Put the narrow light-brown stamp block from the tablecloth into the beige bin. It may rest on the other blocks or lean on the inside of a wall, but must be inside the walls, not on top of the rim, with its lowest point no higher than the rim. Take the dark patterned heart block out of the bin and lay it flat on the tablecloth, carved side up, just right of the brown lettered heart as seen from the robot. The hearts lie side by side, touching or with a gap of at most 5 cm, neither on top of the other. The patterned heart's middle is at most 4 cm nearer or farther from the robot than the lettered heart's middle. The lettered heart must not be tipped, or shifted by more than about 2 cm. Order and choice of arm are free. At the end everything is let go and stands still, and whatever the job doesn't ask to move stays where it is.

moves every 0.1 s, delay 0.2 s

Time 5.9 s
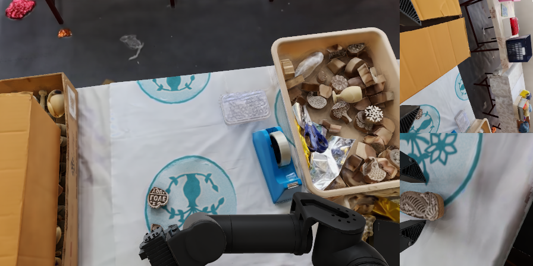C570 R470736261487597523413500452049e563669254 L393626259527557577594500467108e391626146

R500500500500500500487
R500500500500500500487
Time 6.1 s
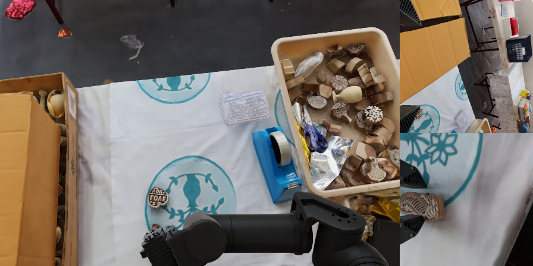C570 R470736261487597523412500452040e563669254 L393626259527557577594500467108e391626146

R507478505500502500490
R514456510500505500490
R523453521502511502490
R531461526502517502490e531482511
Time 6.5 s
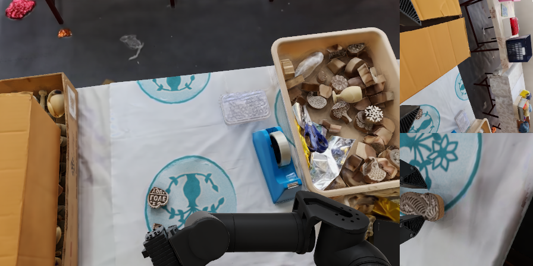C570 R473731262489597522411500453040e565668254 L393626259527557577594500467108e391626146

R536467526501519501490e533479511
R536468527502518501490
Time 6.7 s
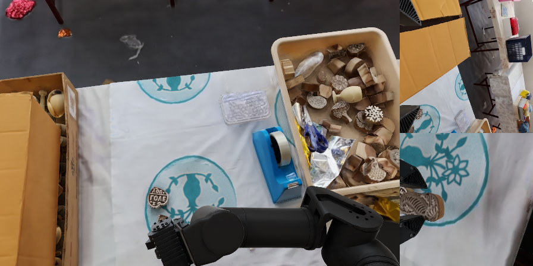C570 R480720268490597524406499467040e571665257 L393626259527557577594500467108e391626146

R536469526501519501490
R536469525501519501490e528480505
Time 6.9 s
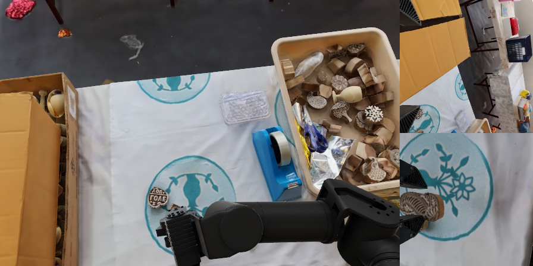C570 R485715273493596526403499476040e576662258 L393626259527557577594500467108e391626146

R535470524501519502490e528475507
R536468527502519501490
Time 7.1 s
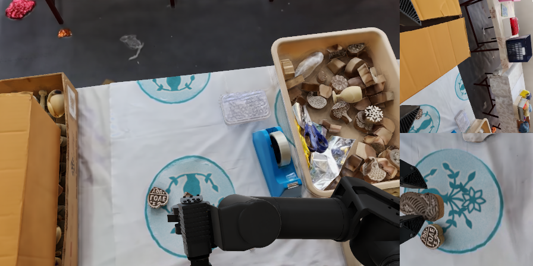C570 R494707279496596527400498494040e583658259 L393626259527557577594500467108e391626146

R532475524501517501490
R528481521501514501490
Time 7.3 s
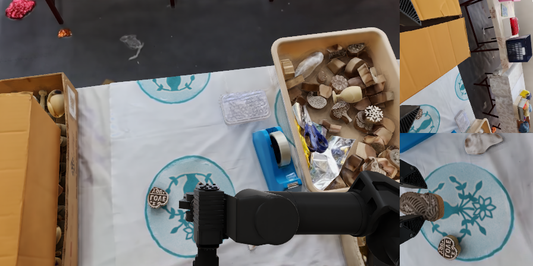C570 R500703284499596528400497505040e587655260 L393626259527557577594500467108e391626146

R526486518501512500490e518478503
R527489519501512500490e519478501
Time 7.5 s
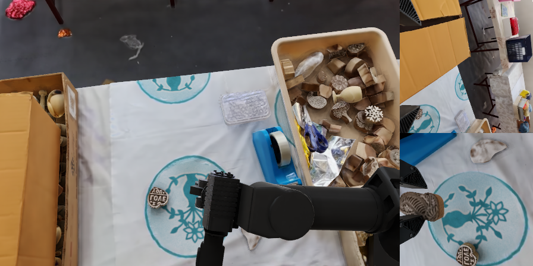C570 R506698289501596528401497516040e591651261 L393626259527557577594500467108e391626146

R529493520501513501490
R529496519501513501490
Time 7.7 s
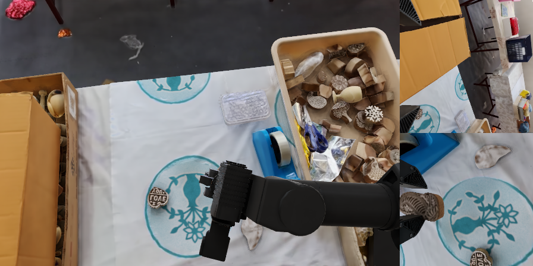C570 R511696293504596528403496525040e595647261 L393626259527557577594500467108e391626146

R528497519501513501490
R529499519500513501490e516480498
